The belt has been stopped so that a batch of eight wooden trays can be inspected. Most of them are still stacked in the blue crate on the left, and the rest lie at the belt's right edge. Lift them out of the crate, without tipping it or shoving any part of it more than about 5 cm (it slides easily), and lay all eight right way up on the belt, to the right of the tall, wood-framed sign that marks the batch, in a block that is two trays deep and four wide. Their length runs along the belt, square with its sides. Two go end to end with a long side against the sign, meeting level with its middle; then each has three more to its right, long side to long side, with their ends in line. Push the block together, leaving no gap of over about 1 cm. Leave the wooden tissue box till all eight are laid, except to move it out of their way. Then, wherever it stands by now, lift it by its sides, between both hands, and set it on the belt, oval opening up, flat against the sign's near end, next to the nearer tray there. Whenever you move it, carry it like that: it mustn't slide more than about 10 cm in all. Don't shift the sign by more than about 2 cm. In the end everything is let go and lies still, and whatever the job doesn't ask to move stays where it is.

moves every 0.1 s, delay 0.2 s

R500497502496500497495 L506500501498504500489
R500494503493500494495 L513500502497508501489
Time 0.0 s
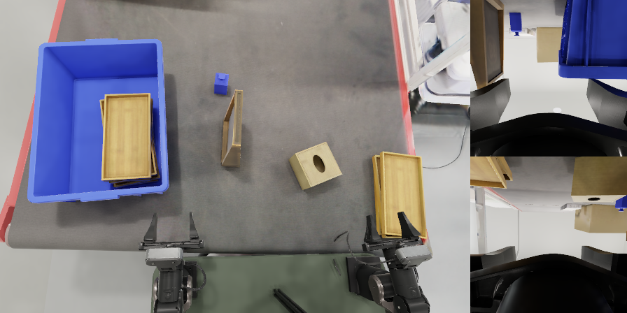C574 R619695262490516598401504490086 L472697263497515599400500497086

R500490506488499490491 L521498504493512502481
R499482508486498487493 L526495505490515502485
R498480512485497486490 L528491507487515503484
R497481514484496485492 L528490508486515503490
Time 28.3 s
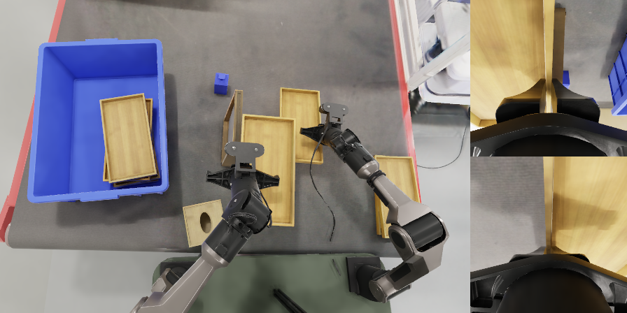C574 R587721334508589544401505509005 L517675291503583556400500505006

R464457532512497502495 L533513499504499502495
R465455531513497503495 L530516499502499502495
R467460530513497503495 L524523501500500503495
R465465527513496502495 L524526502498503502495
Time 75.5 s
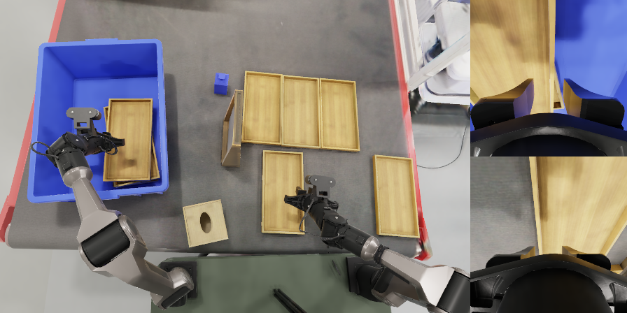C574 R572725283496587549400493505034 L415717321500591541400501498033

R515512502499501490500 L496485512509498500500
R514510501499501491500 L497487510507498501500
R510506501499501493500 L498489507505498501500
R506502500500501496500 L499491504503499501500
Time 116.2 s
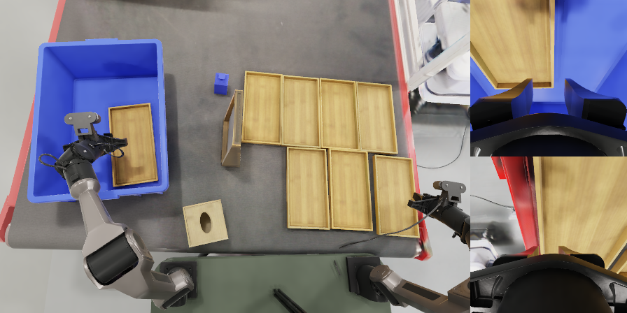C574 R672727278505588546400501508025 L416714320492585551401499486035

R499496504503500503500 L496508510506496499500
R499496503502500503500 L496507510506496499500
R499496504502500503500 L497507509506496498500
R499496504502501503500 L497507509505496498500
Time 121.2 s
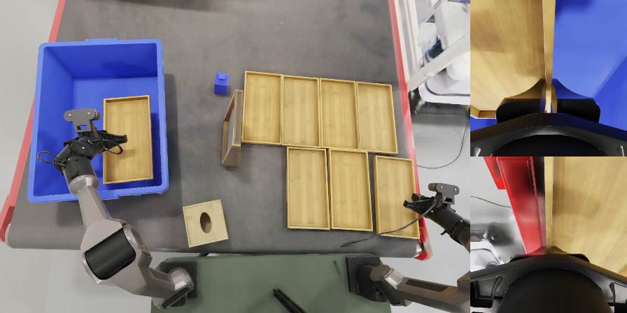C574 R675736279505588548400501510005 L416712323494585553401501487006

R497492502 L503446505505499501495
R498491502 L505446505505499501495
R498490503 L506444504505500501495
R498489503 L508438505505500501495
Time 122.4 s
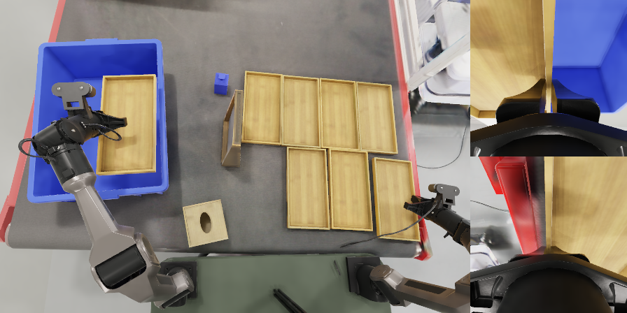C574 R673734277503589546400499509005 L426680324497584554400501492006

R503481507503500499495 L543477494504501501495
R503481507503500499495 L544480494503501500495
R503481506503500499495 L542482494503501500495
R503480507503500498495 L542483495504500500495
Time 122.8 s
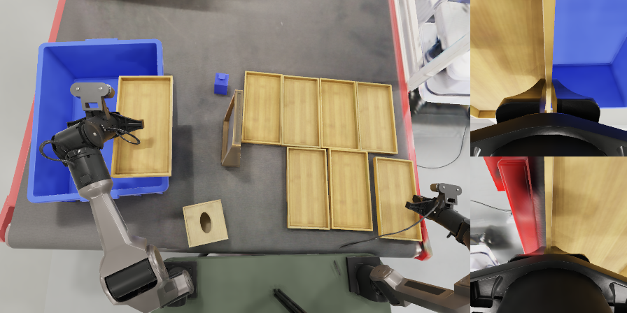C574 R673732277503589546400498509005 L438676322498584554400500495006

R503480507503500498495 L542484494504500500495
R503480507503500498495 L540484495505500501495
R503480507503500498495 L540484496505500501495
R503480507503500498495 L539484497506500501495
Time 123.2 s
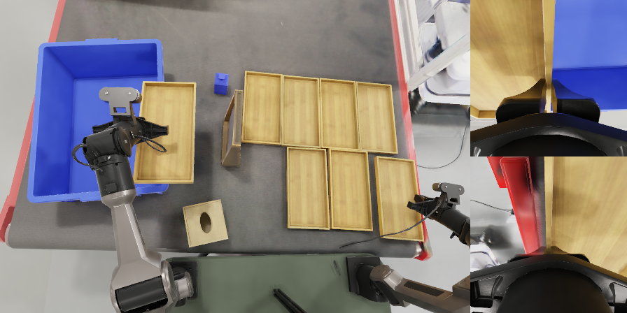C574 R673730277502589545400498509005 L453675318500585552400501499006

R503480507504500498495 L539485498506500500495
R503480507504500498495 L539486498506500500495
R502480507503500498495 L539486498506500500495
R503480507503500498495 L538486498506499501495
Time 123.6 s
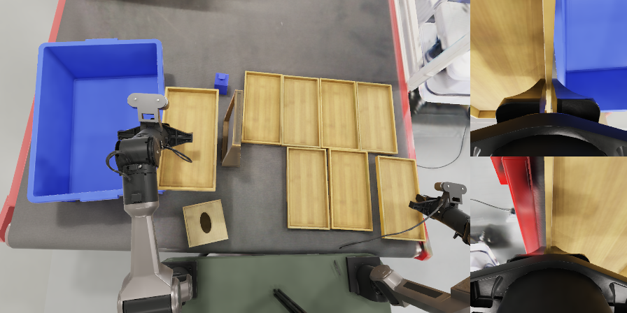C574 R673728277502589546400498508005 L468674314501586552400500502006

R501483508503500498495 L537487496506499501495
R500485508503500498495 L538488495506499501495
R500486508503500498495 L537488494506499500495
R500488508504500498495 L536489493506499500495
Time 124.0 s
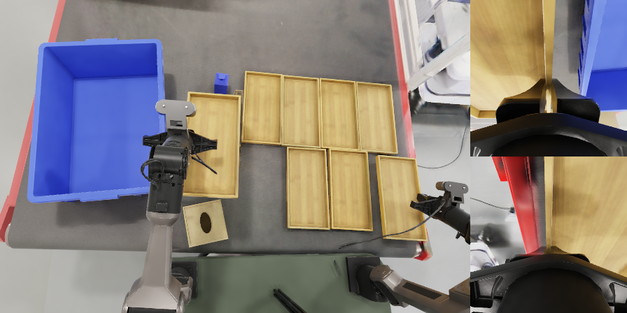C574 R672726278502589546400498507005 L482673310502585552400500504006

R501490507504500498495 L536490492506499500495
R500492507503500498495 L535491492506498501495
R500493507503500498495 L535492490506498501495
R501494507503500498495 L534492489507498501495
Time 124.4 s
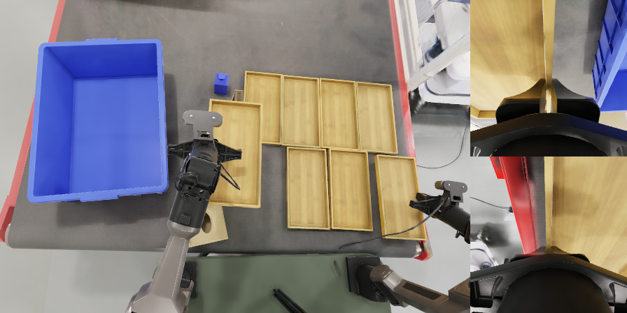C574 R671726278501589546400498506005 L496672305503585553400500506006

R503495506503501498495 L532493488507498501495
R503496506503501498495 L532494488507497501495
R503497506503501498495 L532495488508497501495
R503497506503501498495 L531495488508497501495
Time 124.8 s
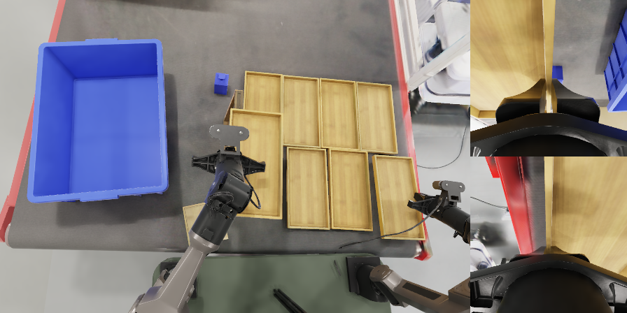C574 R670726278500589546400498505005 L509673299503583555400499507006

R504498506503501499495 L529502490507497501495
R504498506502502499495 L526510491505497501495
R503499506 L523514494503497501495
R504498505502502499495 L516523500502498502495
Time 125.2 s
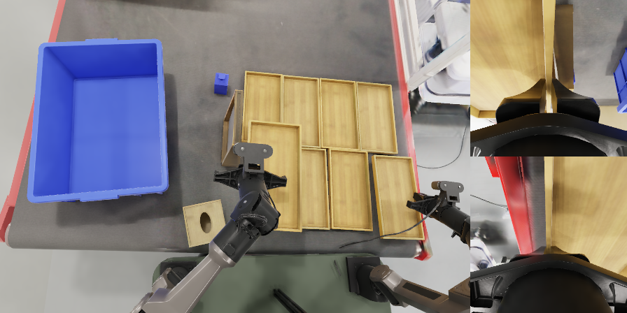C574 R670727279501588547400499504005 L521675291503582557400500506006

R504499505 L511531507502498502495
R504498506 L507534510503499502495
R504498505 L502535513504499502495
R504498505 L499535515505500502495
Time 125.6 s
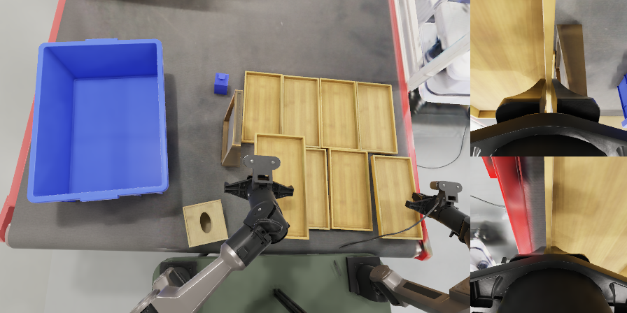C574 R670728279501588547400498504005 L526686287502584554400500504006

R504498505 L498534516506500502495
R504497505 L497535516506500502495
R503496505 L496536516505500501495
R503495505 L496536516505500501495
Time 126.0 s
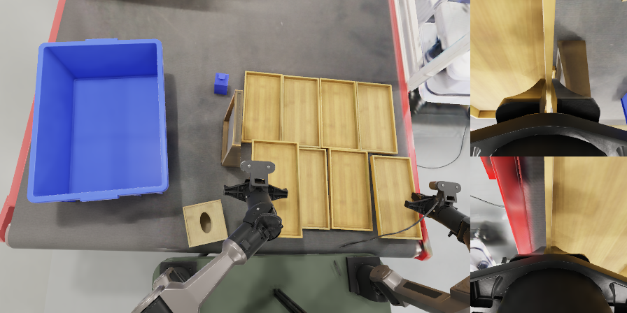C574 R670729279501588547400499505005 L526700287501585553400499504006

R503495505 L496535516505500501495
R503495504 L496532516505501502495
R503496503 L497527515505501502495
R503496503 L497521513504501502495
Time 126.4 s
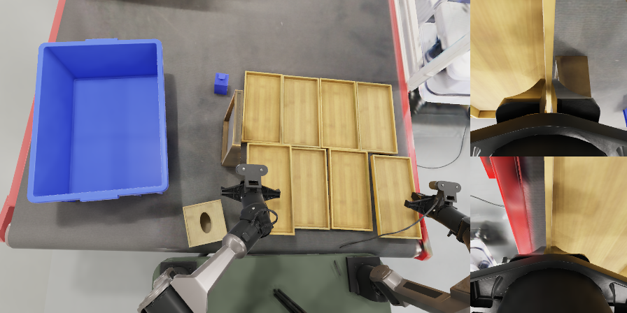C574 R670729279501588547400499505005 L524714289501584554400500503006

R502497503 L498512511504501502495
R502497502 L498509510504501502495
R501498501 L497508510503500502495
L497509510503500502495
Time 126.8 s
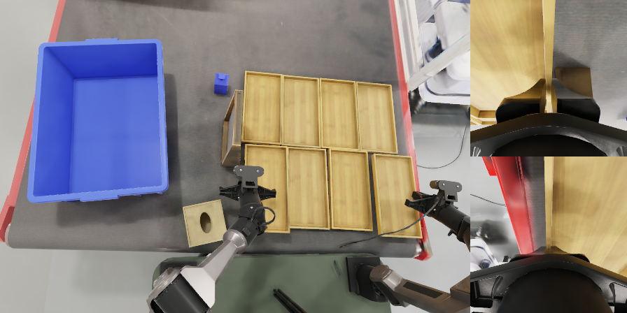C574 R671729280502588548400499506005 L524721290502583555400500504006

L497508509503500502495
L497507509503501502495
L496506509503501503495
L496506509503500503495
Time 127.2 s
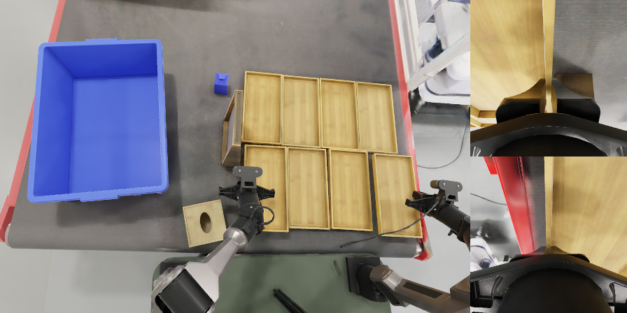C574 R671728280502588548400499506005 L524725291502583556400501503006

L496505508503500503495
L496503508502500503495
L496500507502500503495
L496498507502500503495
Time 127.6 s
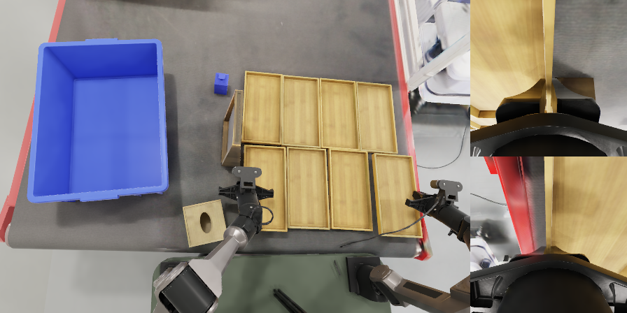C574 R671728280502588548400499506005 L524728291503583556400501504006

L496498507503500503495
L496498507503500503495
L496498507502500503495
L496498506502500503495
L498498505
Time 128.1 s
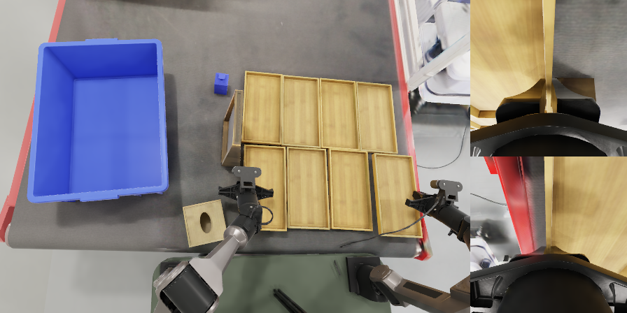C574 R671728280502588548400499506005 L523728292502583556400500504006

L499497504
L500497503
L499498502
L499499501
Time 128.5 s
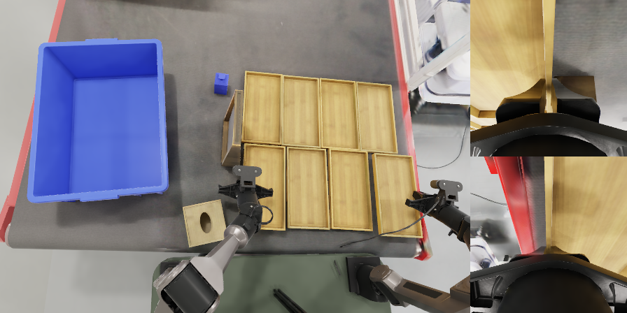C574 R671728280502588548400499506005 L523728293502582557400499505006

hold
hold
hold
hold
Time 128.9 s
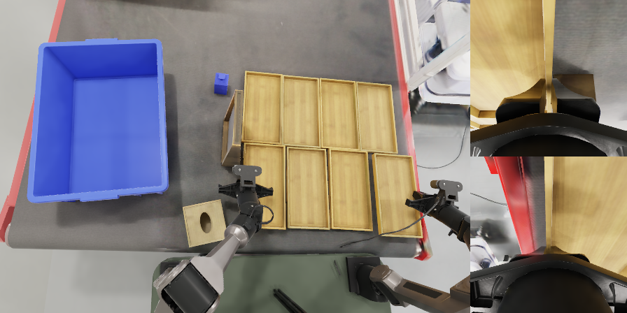C574 R671728280502588548400499506005 L523728293501582558400498504006

R500506501 L501506501
R499512503501499500495 L501512501
R499516503 L502516501501501500495
R499521502 L503519500
R498518499 L503514498
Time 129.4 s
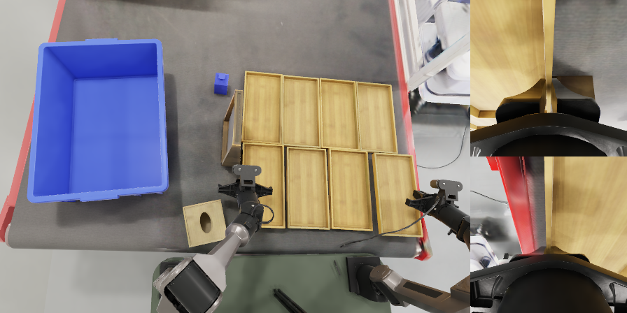C574 R671729281503587549400501505005 L523729294500581558400498503006

R497516498 L501512497
R496515498 L500511497
R495514497 L499510496
R495512497 L499509495
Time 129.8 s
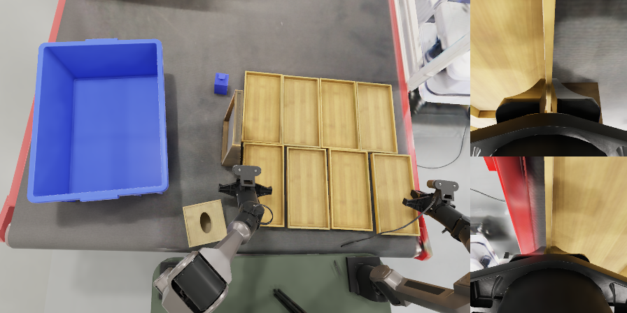C574 R672732282504587550400501505005 L524733295501581559400498504006

R493510499 L496506498
R491508502 L494504500
R490508503 L493504501
R489509503499500503495 L492504502
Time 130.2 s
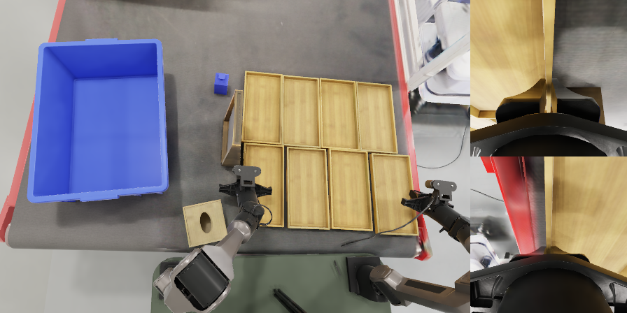C574 R672734282504587550400502505005 L524735295502581559400499505006

R492508501499501503495 L493506500
R493508499499501503495 L495508499
R494507497 L495507497
R494507497498500502495 L495505497
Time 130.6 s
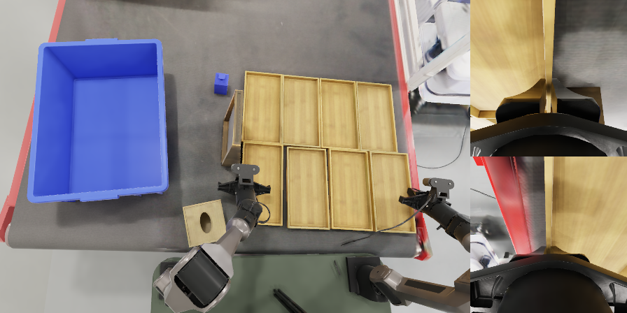C574 R671734284504586550400502505005 L523736296502581559400499505006

R494507497498500502495 L495504496499499501514
R495507497498500502495 L494504496499499501509
R496506497 L494504496499499501505
R497504498 L494504496
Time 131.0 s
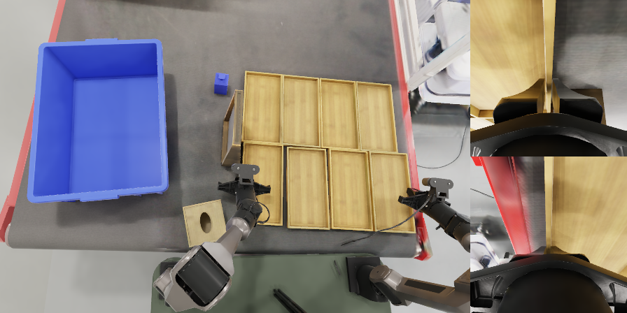C574 R670735284504587550400502505005 L523736297503581559400500505012

R498502499 L495504496
R498502499 L496503498
L496502498
L497502498
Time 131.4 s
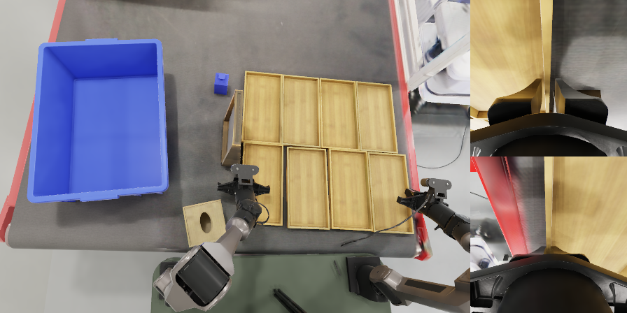C574 R669736283503587549400500506005 L523736296503581559400499505014

L497502498
L497502498
L498502498
L498502499
L499502499
L499502499
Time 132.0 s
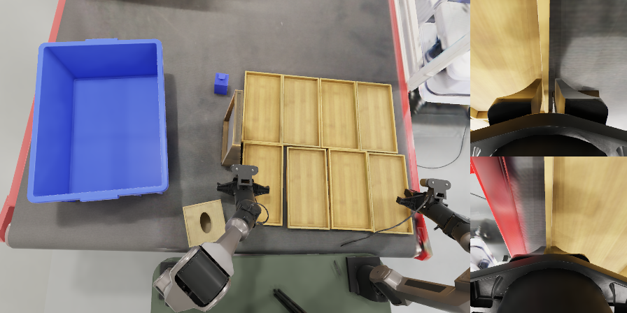C574 R669736283503587549400500506005 L523736296502581559400499505014

L499502499
L499502499
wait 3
L499487498
L499473497
L500462490
L504454487
L507452484503501498500
L508453481502503498500
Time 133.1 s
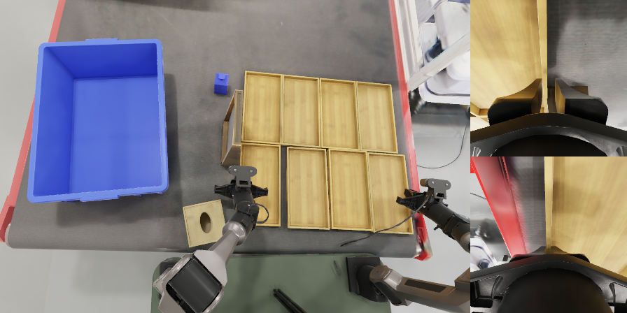C574 R669736283503587549400500506005 L520731293499582557400497503014

L507454479501505498500
L506455477501507499500
L509466486502506498500
R498500501 L503471486500512499500
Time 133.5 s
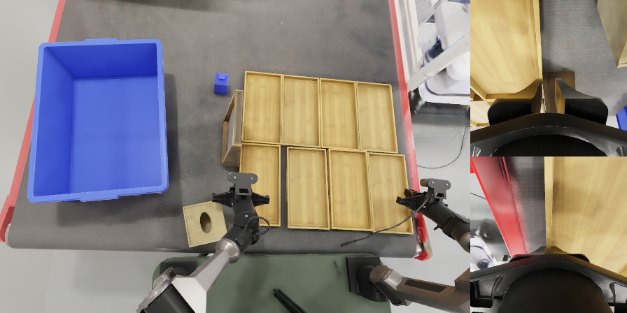C574 R669736283503587549400500506005 L518719285498583556400495504014

R496500501 L497471483499517500500
R496500501 L499476487499516500500
R494499501 L494485490499517502500
R491499501 L490490492498519503500
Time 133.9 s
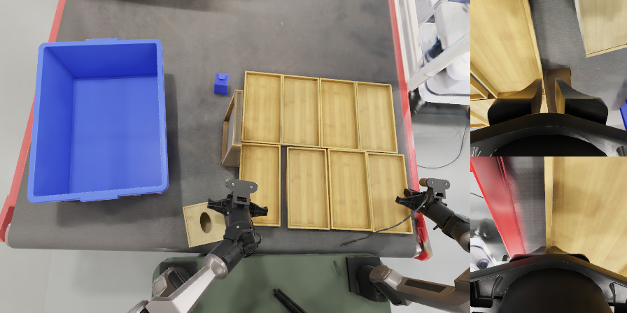C574 R669736283503587549400500505005 L515712277502585553401493515014

R489499501 L487491491498523504495
R487500500 L486491491498524504495
R488499500 L486492492499524504500
R487499500 L486492493499524504500
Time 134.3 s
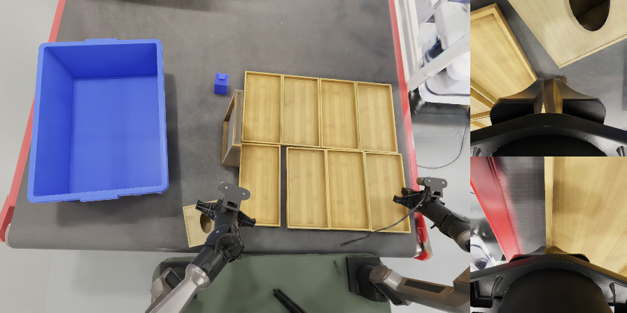C574 R666736284503587549400501505005 L507710272505589546406488533011

R488499501 L486492494500524504500
R490499501 L486491495501523504500
R493499500 L486491496502523504500
R496499499 L485491496503522505500
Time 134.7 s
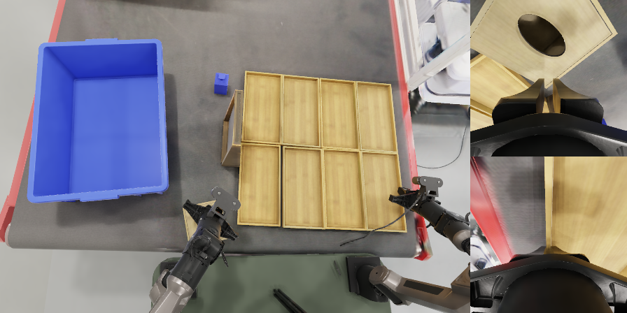C574 R663736285503587549400501505005 L498710266508592538419484556009

R497499499 L485492497503522505500
R497499499 L484493497503521505500
R497499499 L484493498504521505500
R498499499 L483493498505521505500
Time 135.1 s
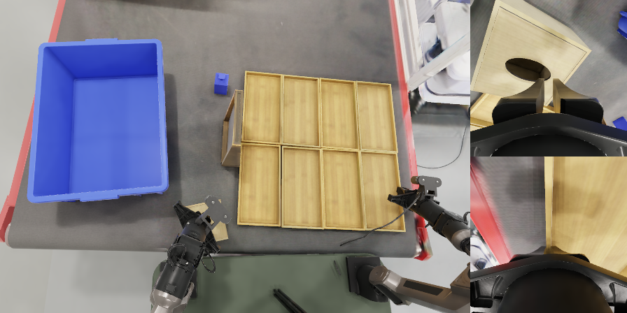C574 R662736285503587549400501505005 L490710261509594533436480574009

R498499499 L483492498506521505500
L482493498506521505500
L491493504505515503500
L492494505505513502500
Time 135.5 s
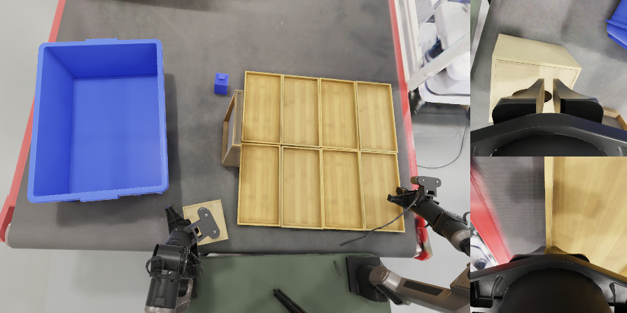C574 R662736285503587549400501506005 L481710256508595531457475587009

L492494506506511501500
L490495506506511501500
L496495509506508500500
L499498512505505499491
